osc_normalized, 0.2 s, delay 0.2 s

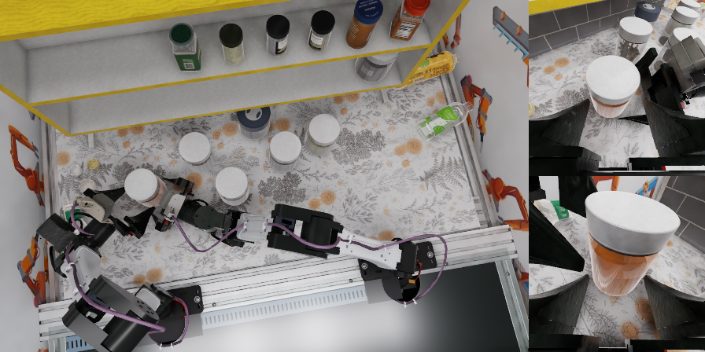R 280 282 24, 58 81 -2, 81 -57 14, 90. L 266 322 90, 68 -71 -18, -69 -71 13, 91. Camera 36 42 1130, 22 -4 -98, -18 -98 0

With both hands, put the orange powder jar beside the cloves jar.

[-0.006, 0.005, -0.002, 0.000, 0.000, 0.000, -0.88, 0.021, -0.032, -0.007, -0.003, 0.002, 0.003, -0.92]
